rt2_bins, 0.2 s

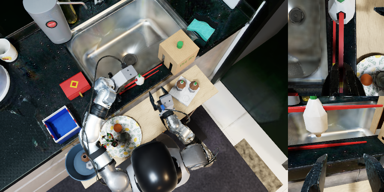R 315 -120 55, 99 9 -11, 9 -100 2, 52. L 358 19 110, 15 -40 -90, -97 -25 -6, 6. Camera 4 45 1070, 29 -10 -95, -33 -95 0

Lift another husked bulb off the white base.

0 124 115 119 127 128 116 82 128 128 128 128 128 128 255
